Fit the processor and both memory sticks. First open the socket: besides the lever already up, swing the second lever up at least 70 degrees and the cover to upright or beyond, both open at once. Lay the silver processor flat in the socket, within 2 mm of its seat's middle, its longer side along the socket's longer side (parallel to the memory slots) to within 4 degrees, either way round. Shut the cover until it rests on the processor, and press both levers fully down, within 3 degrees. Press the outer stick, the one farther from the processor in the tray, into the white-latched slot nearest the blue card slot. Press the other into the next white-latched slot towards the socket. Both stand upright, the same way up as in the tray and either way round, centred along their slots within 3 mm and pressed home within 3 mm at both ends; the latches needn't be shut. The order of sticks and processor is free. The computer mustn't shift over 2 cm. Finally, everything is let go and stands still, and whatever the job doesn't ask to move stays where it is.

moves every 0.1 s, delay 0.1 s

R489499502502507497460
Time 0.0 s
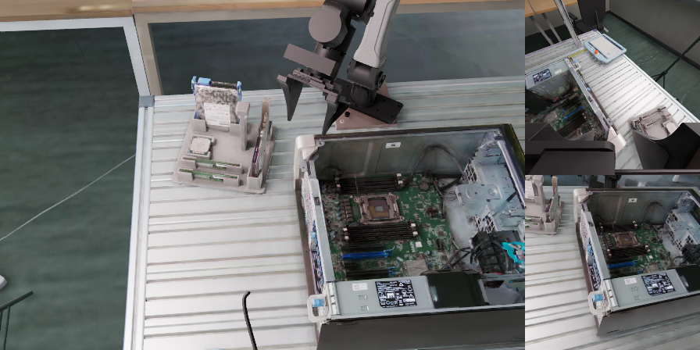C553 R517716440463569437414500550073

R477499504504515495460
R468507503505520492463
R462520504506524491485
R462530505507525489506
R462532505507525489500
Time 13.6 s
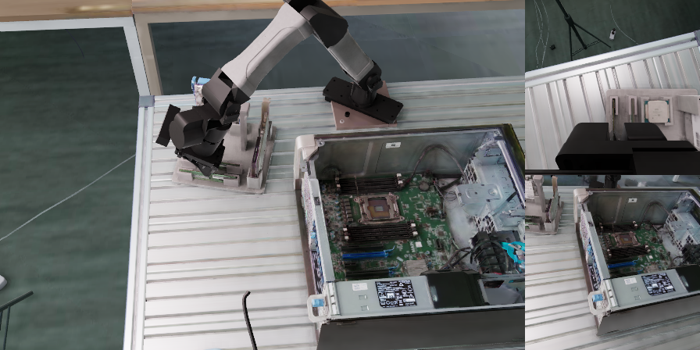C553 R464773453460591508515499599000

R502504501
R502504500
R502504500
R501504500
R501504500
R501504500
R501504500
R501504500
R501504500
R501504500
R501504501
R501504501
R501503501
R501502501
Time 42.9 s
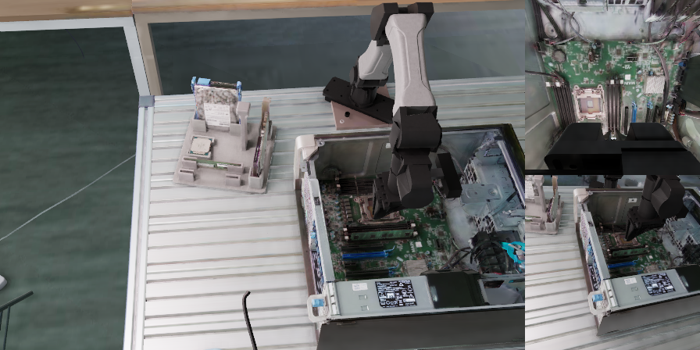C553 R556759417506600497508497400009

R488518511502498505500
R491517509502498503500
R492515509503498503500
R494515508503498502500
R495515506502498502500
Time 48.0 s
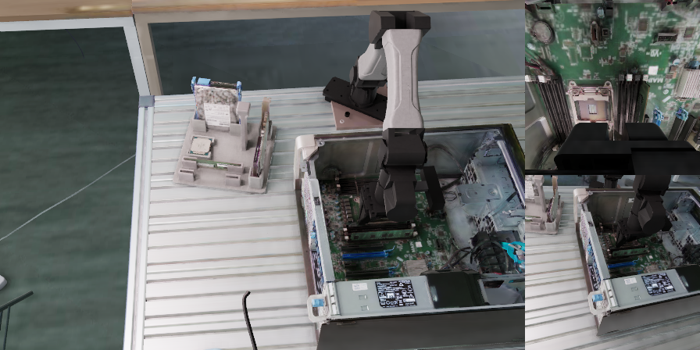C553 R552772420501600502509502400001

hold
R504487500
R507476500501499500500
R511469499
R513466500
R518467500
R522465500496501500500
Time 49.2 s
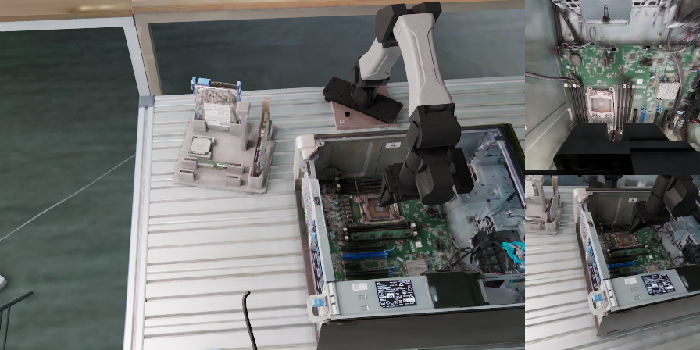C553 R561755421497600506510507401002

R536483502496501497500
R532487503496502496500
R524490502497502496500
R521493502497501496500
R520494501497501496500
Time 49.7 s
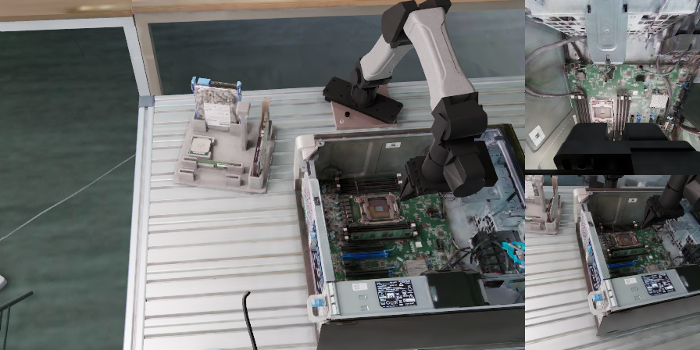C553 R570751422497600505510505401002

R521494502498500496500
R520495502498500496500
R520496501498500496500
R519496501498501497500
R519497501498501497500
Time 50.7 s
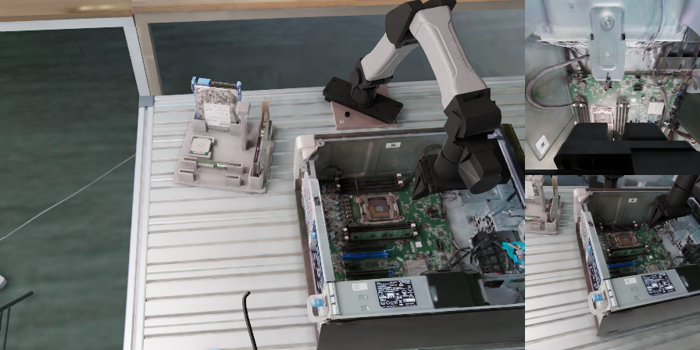C553 R576751422498600504510504401001

R509497500
R508497500
R506497500
R504497500
R501499501
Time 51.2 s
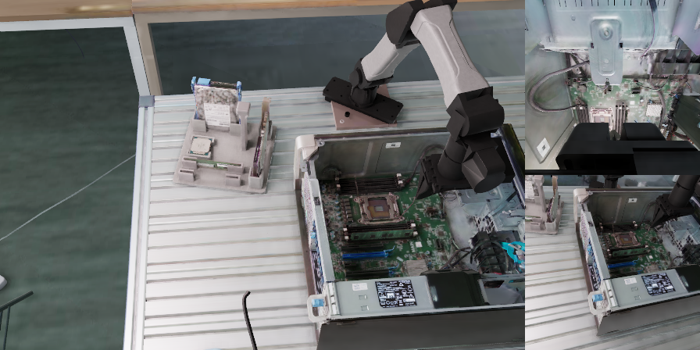C553 R579750422500600503510503400000

R498501503
R497501503
R497501503
R498501503
R498501502
R498501503
R498501502
R498500502
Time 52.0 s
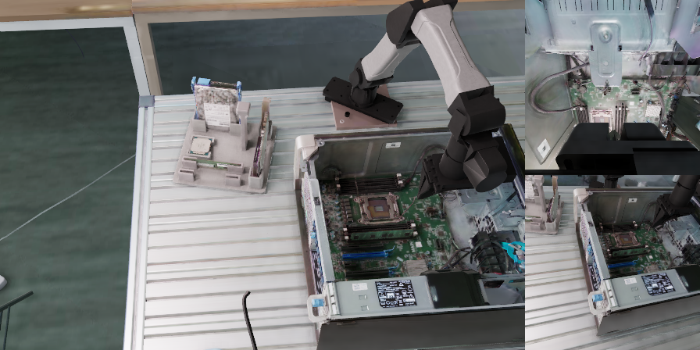C553 R579750422500600503509503400000

hold
hold
R500498500
R500498499
hold
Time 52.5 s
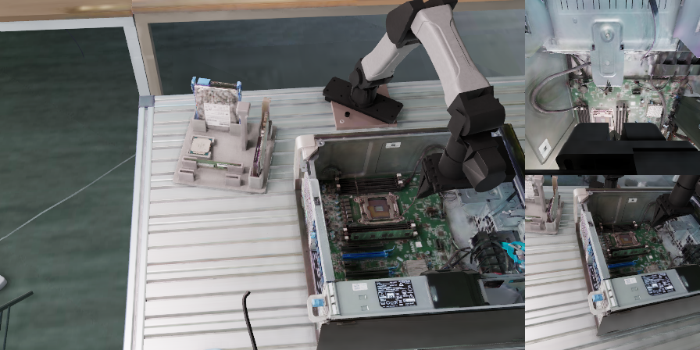C553 R579751423500600503509503400000

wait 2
R500500500500499500514
R500499500499499500514
R500499500499500500509
R500500500
hold
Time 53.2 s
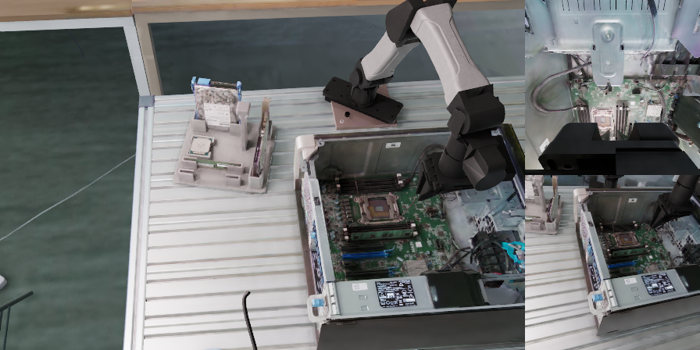C553 R579750423501600503509502400013

hold
hold
R501487500
R502474500
R489475503498500493500
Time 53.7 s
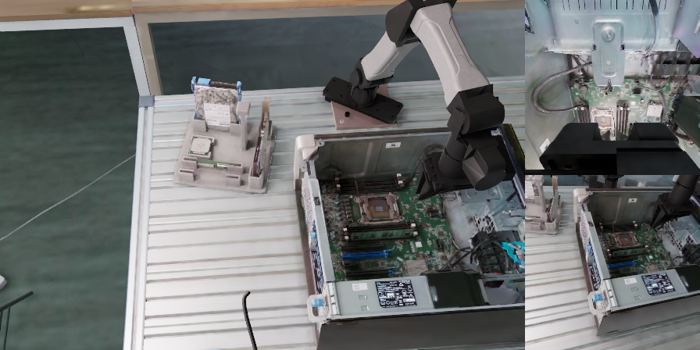C553 R579749424500600504509504401013

R478483504494500485500
R480493507497500487500
R477505509499498486540
R479517509500496485540
R481519512501495485540
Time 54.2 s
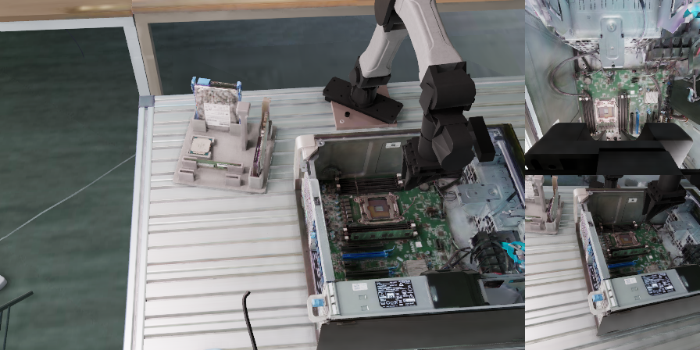C553 R570744426513599498506498400038

R479522508500496486518
R481524504498495487505
R482526504499495487500
R488529503500495491500
R495528499499495493500
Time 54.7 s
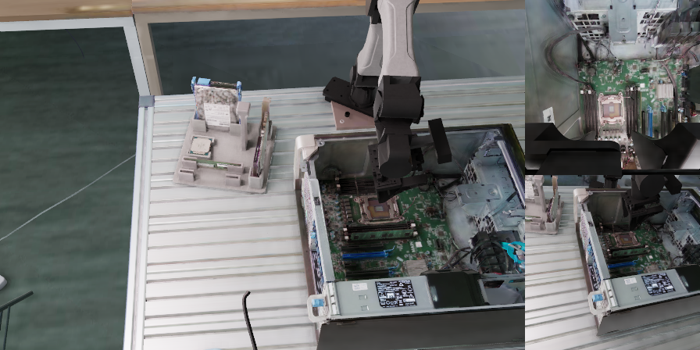C553 R559754430528596498505497400068

R500526499500495495500
R501524501502496496500
R501524501503498497500
R501524501503499498500
R500522502504499498500
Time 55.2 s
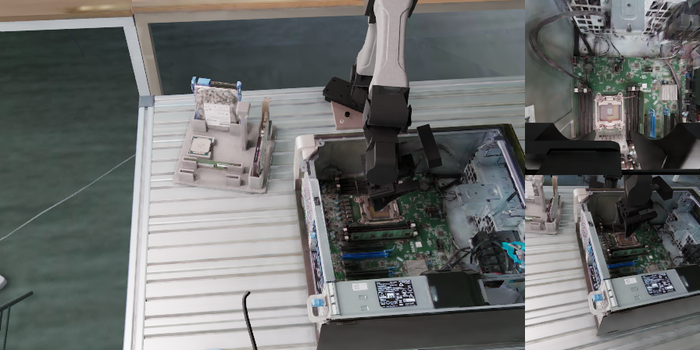C553 R558760429532595496508493401068

R500520503505499498500
R500520502504499498500
R500521502504499498500
R500521503504499498500
R500520503504499499500
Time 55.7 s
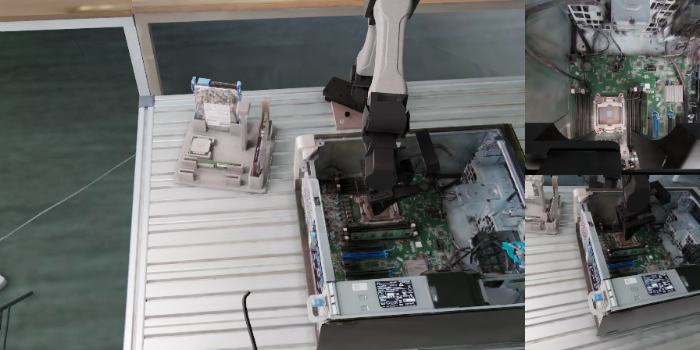C553 R558764429532595496509493401068

R500517503504499499500
R500515503504499499500
R500514503504499499500
R500513502504499499500
R500513503504499499500
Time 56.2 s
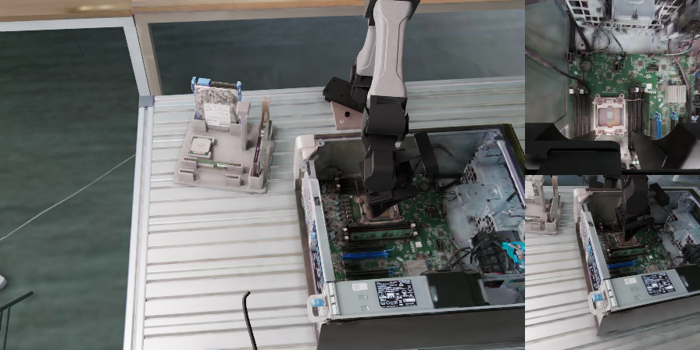C553 R558765429532595496509493401068

R500513502504499499500
R500510502503500499500
R500505501
hold
hold
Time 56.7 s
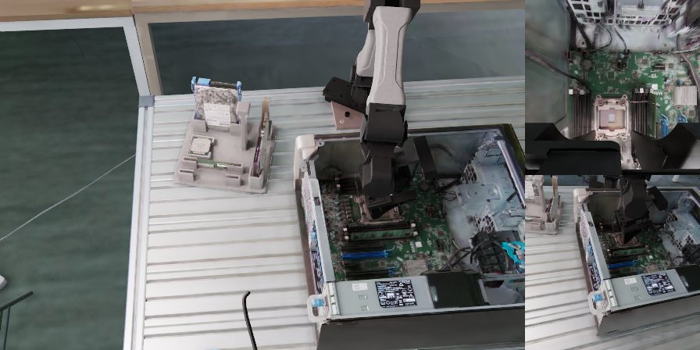C553 R558768430533595499509496400068

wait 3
R500503501501500500500
R499506501502500499500
R499507502
R498507501502500500500
R499505501
R499504500502499500500
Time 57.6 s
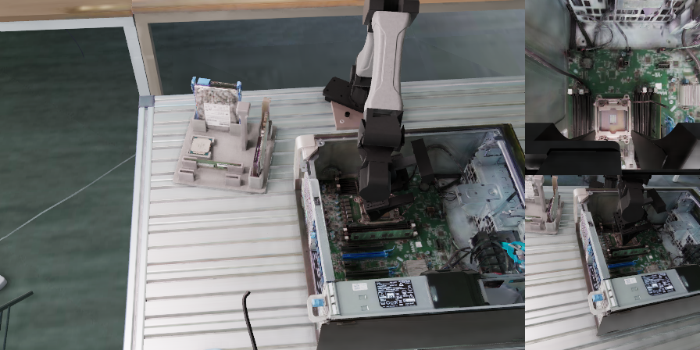C553 R558771430534594501509498400068

R499502500
hold
R499497498
R499497498
R499497497
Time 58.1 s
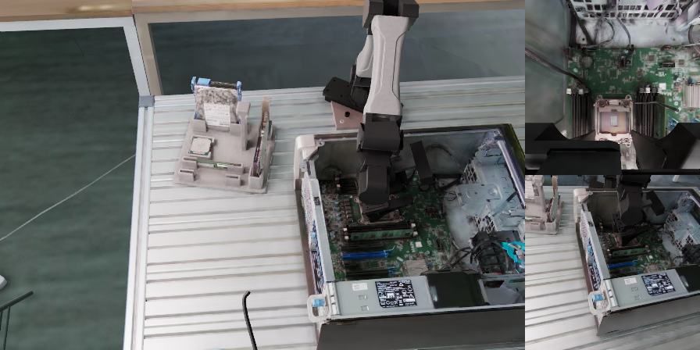C553 R558773431534594503509500400068

R499497497
R499497497
R499497497
R499498498
R500499499
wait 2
R500499500500500500494
R500499500500500500494
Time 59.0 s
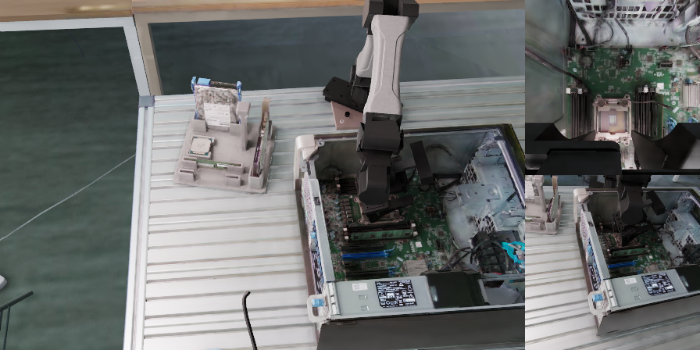C553 R558772430534594503510499400065

R500499500500500500488
R500500499499500500488
R500499498499500500488
R500500499499500500488
R500500499499500500494
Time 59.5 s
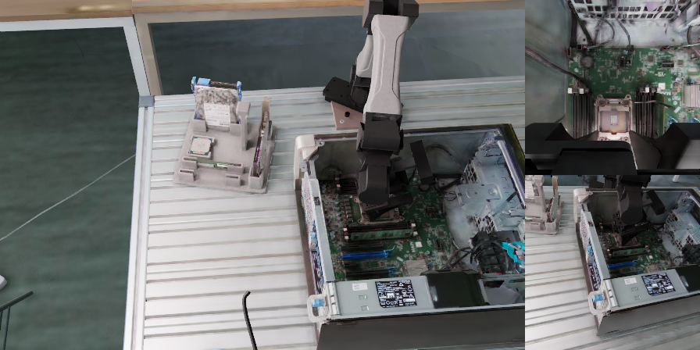C553 R558772431534594503510500400057

R500500499500500500494
R501492501500500497494
R502485503500500494504
R505479501500500490500
R508476501499500488500
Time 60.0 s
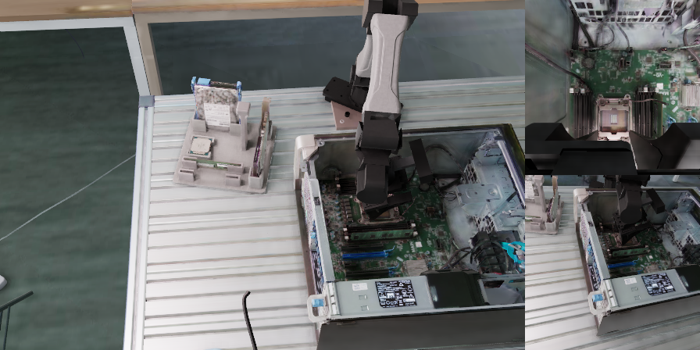C553 R558770431536593504509500400057

R511475501499500487500
R514476501499500486500
R518476501499500484500
R521478501499500484500
R526481502499499483500
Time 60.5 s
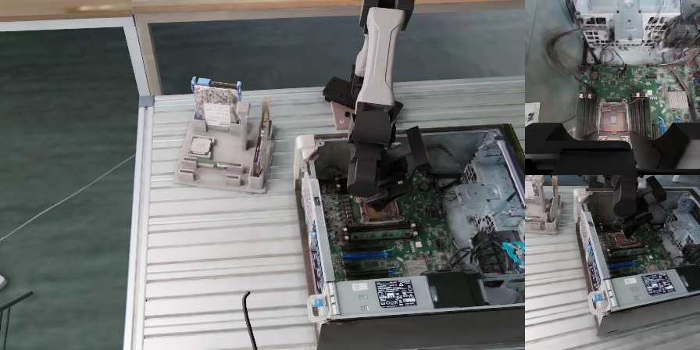C553 R561762431549587505509500400057

R530483502500499483500
R527487502500499485500
R525491502500500487493
R522493500499499489492
R521494502500499490500
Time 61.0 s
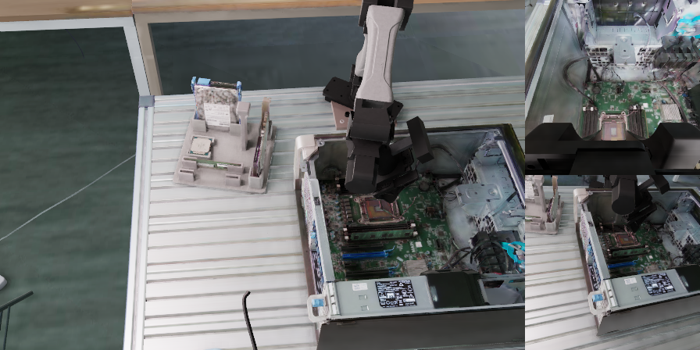C553 R567758431563578504508499400040

R500500500500500500505
R500500500500500500500
hold
hold
hold
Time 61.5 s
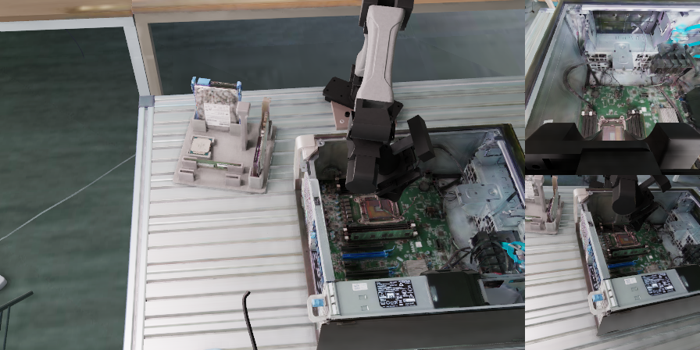C553 R569757431565576504508498400041

R507500502501498498500
R511499502501498496500
R511499502501498496500
R514499501501498495500
R515500501501499495500
R514501501501499495500
R514502502501499496500
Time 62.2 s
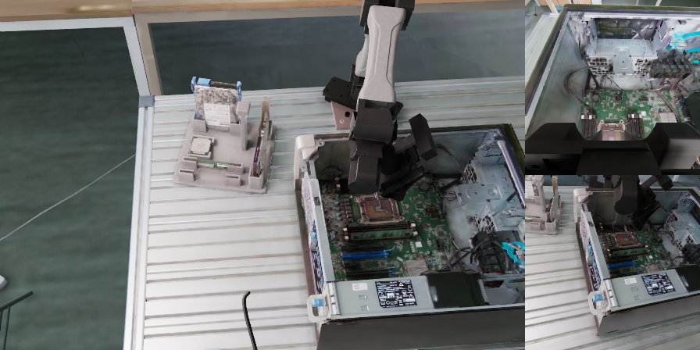C553 R571756431568573504509497400041

R514503503502500497500
R515503504503500498500
R512503506503500498500
R508504507504501498500
R506504506503501498500
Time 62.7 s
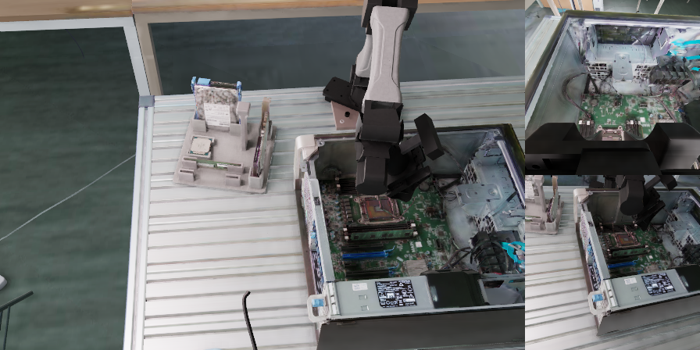C553 R574756430569572504511496401041

R505504506503501498500
R505504507503501499500
R505504507504501499500
R504503506503501499500
R503501504
R502501503
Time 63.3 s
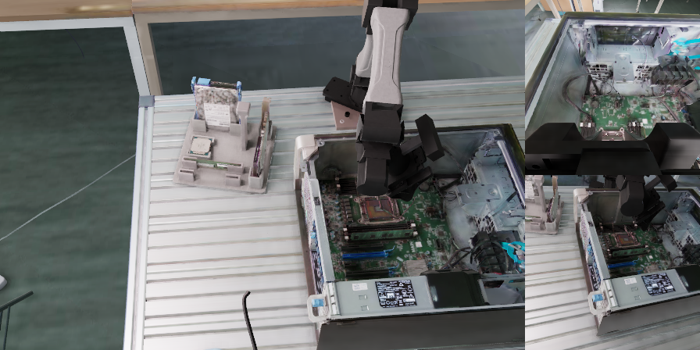C553 R575757431570571505510498400041

hold
hold
hold
hold
R489490501500500503460
R479482501500500506460
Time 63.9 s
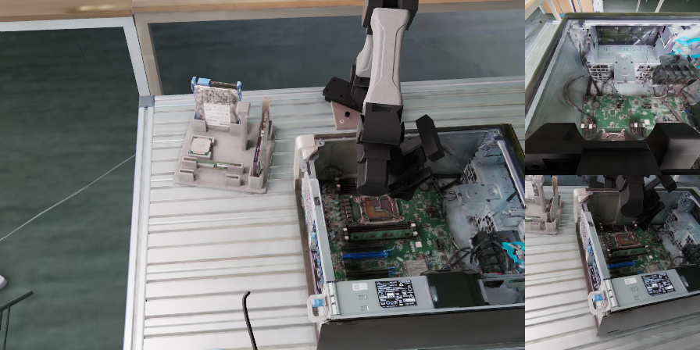C553 R576757432570571506509500400033

R466482497498500507476
R454485489494500508500
R449492489494499508500
R451497490495497507500
R464502492497496505500
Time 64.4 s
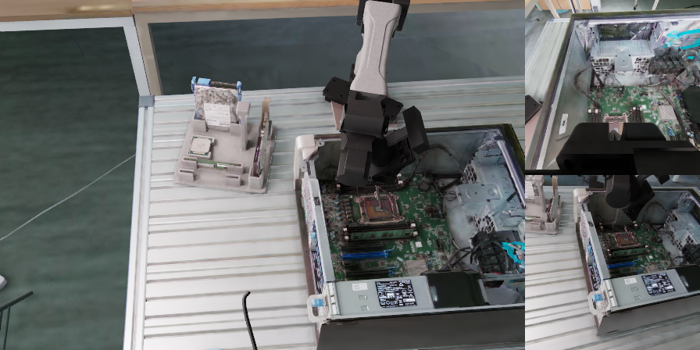C553 R565751432567574505506501400000

R474511493497496504500
R481517493497497504500
R485514494498497503500
R491517498
R495519500
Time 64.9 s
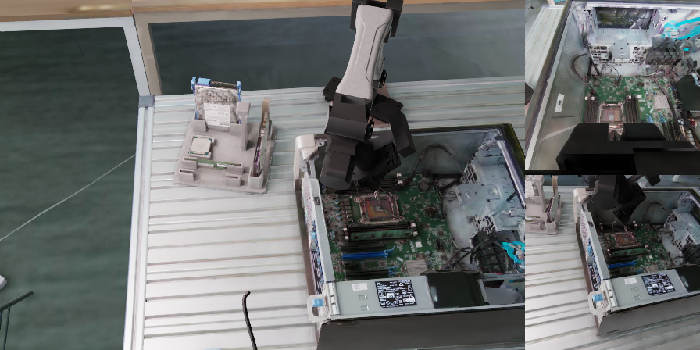C553 R558753430564577503508497400000

R497519502
R497516503
R497515503
R497516502
R498517502
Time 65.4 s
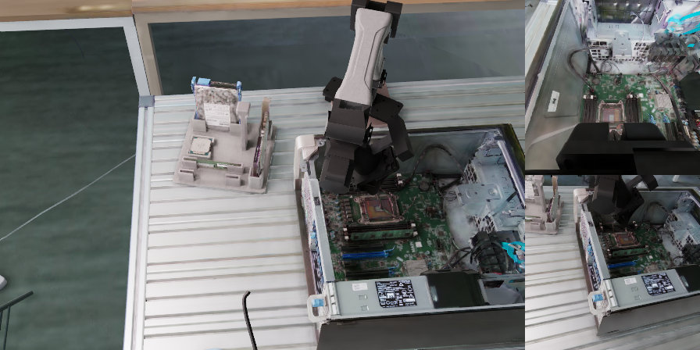C553 R558757430564577502508496400000

R499517503503499500500
R499516503503499500500
R499513503503499500500
R499510502
R499509501
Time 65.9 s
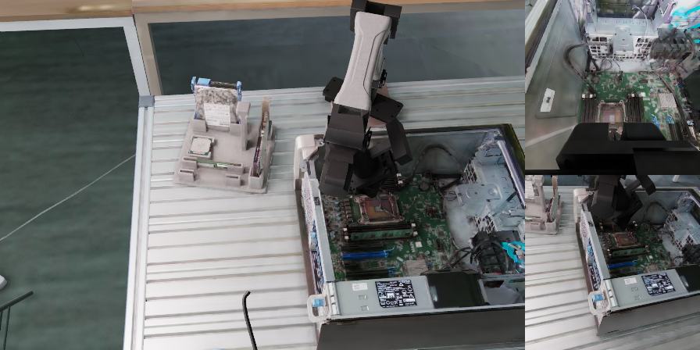C553 R558760430564577503508496400000

R499509501
R499509501
R499509501
R499508501
R501506501
R503503500
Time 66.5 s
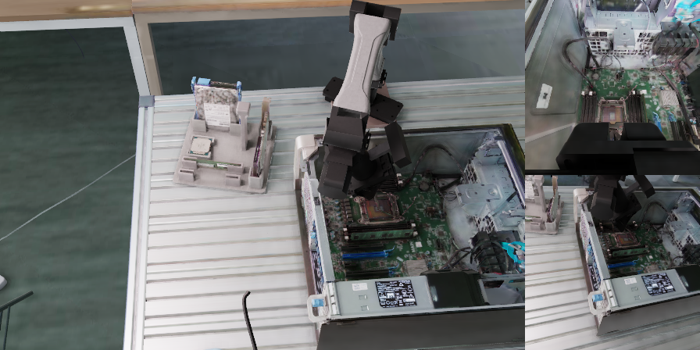C553 R557761430562578504509497400000

R504501500
R505500500
R505500500
R505500500
R505500500
R505500500
R505499500
R505499500
R505499500
R509497501501500497500
R513495503502500497500
R516492503502500497500
R519490503502500496500
R523487503501500497500
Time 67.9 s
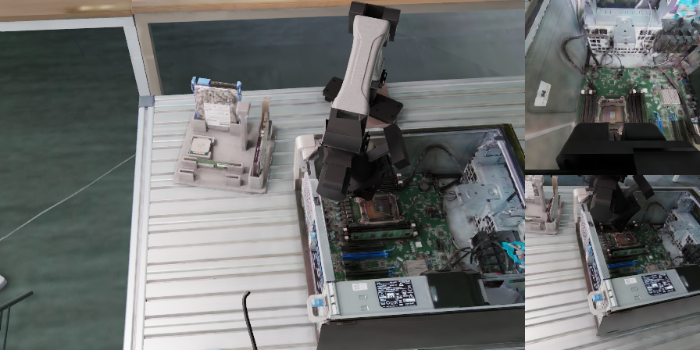C553 R556762430562579504509498400000

R527484502501500496500
R533483503501500496500
R537483503500500494500
R541485503500500493500
R541489504501500492500
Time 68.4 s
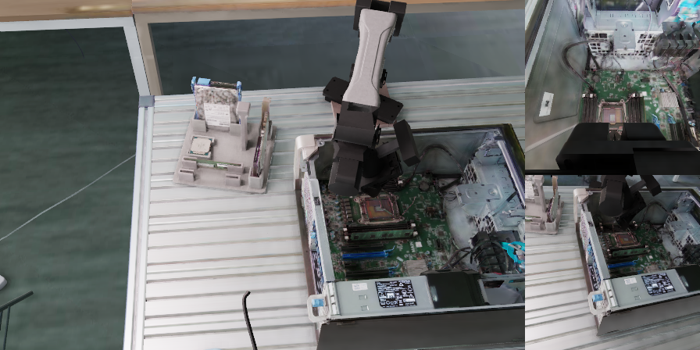C553 R559758430558581504509498400000

R537494505502500492500
R533499505502500492500
R529503505503500493500
R523507506503500496500
R511509506503500500500
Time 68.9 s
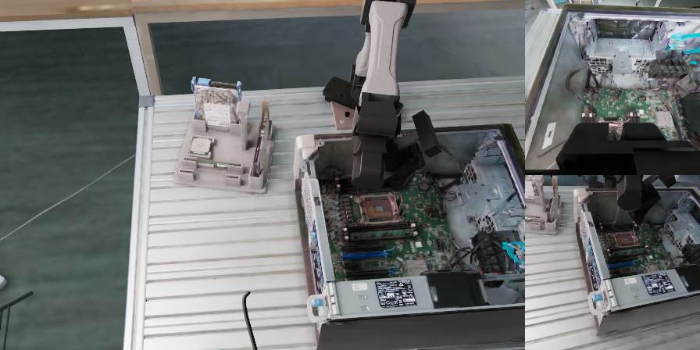C553 R572755431565576504510497401000

R503503504502502502500
R501498499499503502500
R502497499499502503500
R500495500499502503500
R497494500499502503500
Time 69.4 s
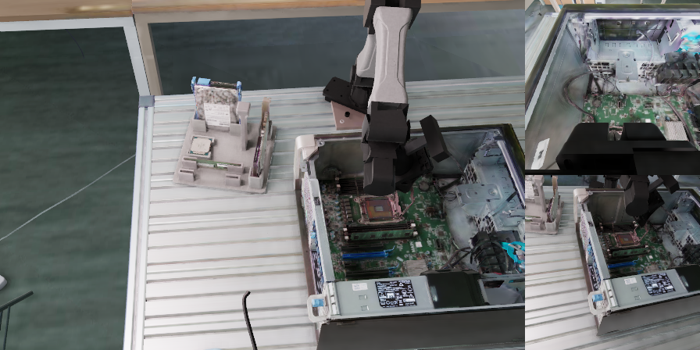C553 R576758432566575508511500401000

R494494499498502503500
R494494499498502503500
R494494499498502503500
R494494499498502503500
R494495499498502502500
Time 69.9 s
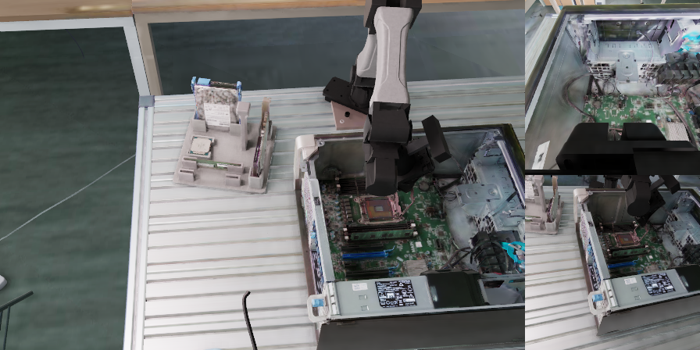C553 R576758432566575508511501401000

R494495499497501502500
R495495499498501502500
R497496499
R498498499
R499499499
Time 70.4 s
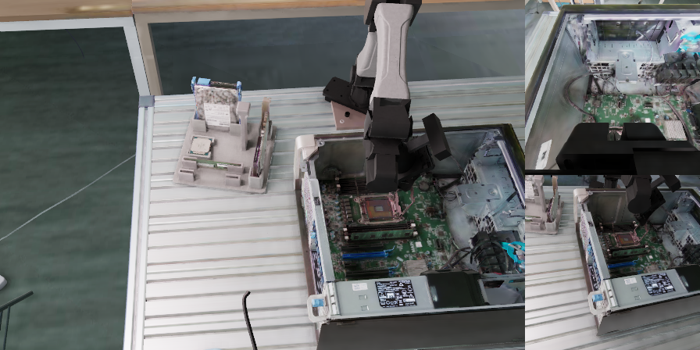C553 R576757432564576507510500400000

hold
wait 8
R485493499499501505500
R471488500498501510500
R463471496497503515540
R461457492496504517540
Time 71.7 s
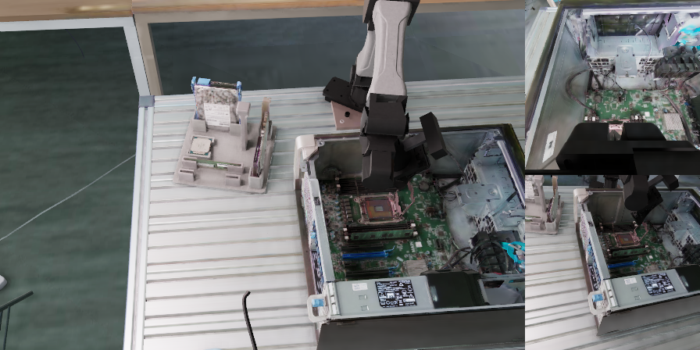C553 R571754433560579505507501400004

R459456486493510514540
R454462483492516511524
R454473487494519507507
R458479490496519505500
R467483493497516503500
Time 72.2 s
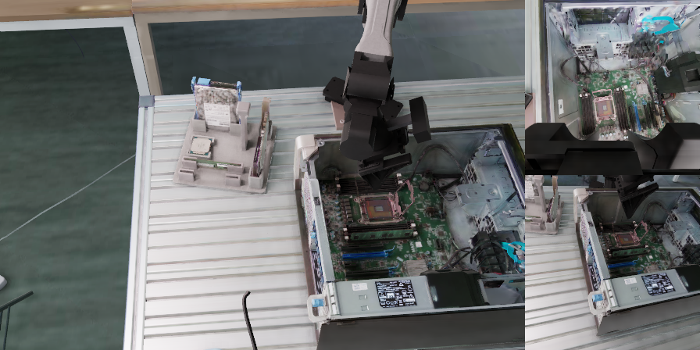C553 R554739426547587487491490401054

R468482495496516503500
R466480495495517503500
R468480495494515503500
R465480497494515503500
R464480499495516503500
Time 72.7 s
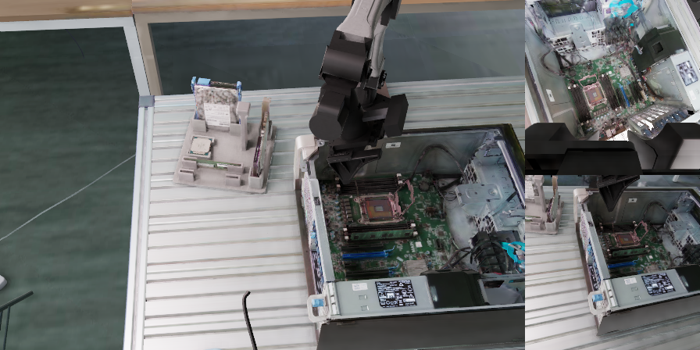C553 R540732424540587472470484406054

R465482499495515503500
R463483501495516503500
R462484504496516503500
R463486505496516503500
R462489507497516502500
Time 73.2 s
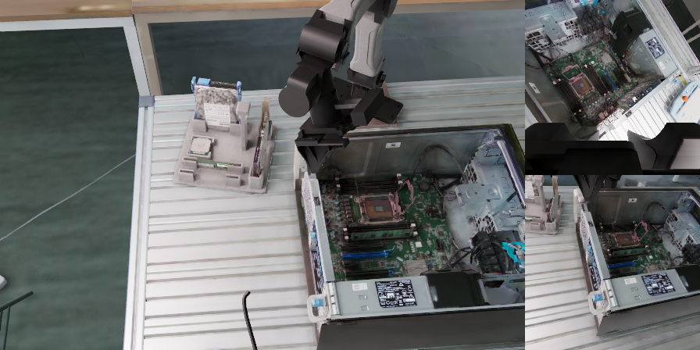C553 R524726425529586459451476416054

R461491509498516502500
R461492510498516502500
R461497512499516501500
R461502514500517500500
R462504515501516499500
